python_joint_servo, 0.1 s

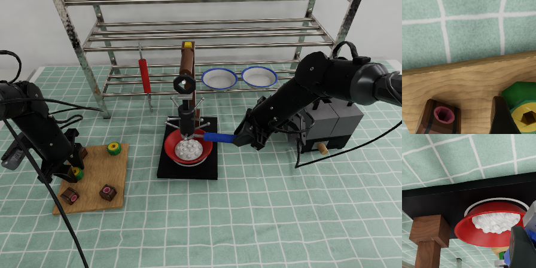R joints 19 111 -82 35 51 106, 386 -68 107, 15 52 -84, -96 27 0, 20. L joints 7 112 -73 -6 55 -74, 361 324 29, -1 -9 -100, 99 -12 0, 32. Camera 0 29 528, 69 -2 -72, -3 -100 -1
right.servo_j([0.337, 1.944, -1.423, 0.604, 0.884, 1.847])
right.gripper.move(0.020)
left.servo_j([0.129, 1.948, -1.279, -0.109, 0.959, -1.298])
left.gripper.move(0.032)

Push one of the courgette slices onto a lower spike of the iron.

right.gripper.move(0.000)
left.servo_j([0.115, 1.914, -1.291, -0.088, 0.993, -1.311])
left.gripper.move(0.026)
